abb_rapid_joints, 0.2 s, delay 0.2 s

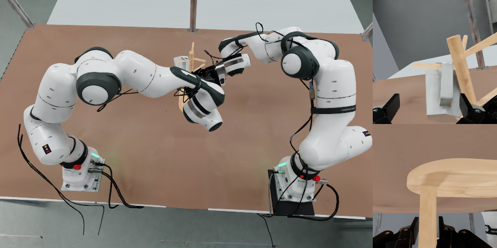R joints 19 46 18 -102 90 134 36, 484 18 68, -14 90 -41, -99 -15 0, 34. L joints -55 40 -25 -101 89 76 -123, 413 43 223, 90 43 -12, 38 -88 -30, 88. Camera -296 -1 1087, 44 2 -90, 5 -100 0
T_ROB_R: MoveAbsJ [19.0,46.0,17.6,-101.6,89.8,133.8,35.7], vmax, fine, tool0;
T_ROB_R: g_MoveTo 33.7;
T_ROB_L: MoveAbsJ [-54.8,40.1,-25.4,-101.4,88.7,76.0,-123.4], vmax, fine, tool0;
T_ROB_L: g_MoveTo 88.5;

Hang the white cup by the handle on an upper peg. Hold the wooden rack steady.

T_ROB_R: MoveAbsJ [17.4,45.3,17.2,-103.1,89.2,132.3,35.2], vmax, fine, tool0;
T_ROB_R: g_MoveTo 61.5;
T_ROB_L: MoveAbsJ [-57.1,40.8,-26.6,-99.9,87.1,73.5,-123.2], vmax, fine, tool0;
T_ROB_L: g_MoveTo 88.6;
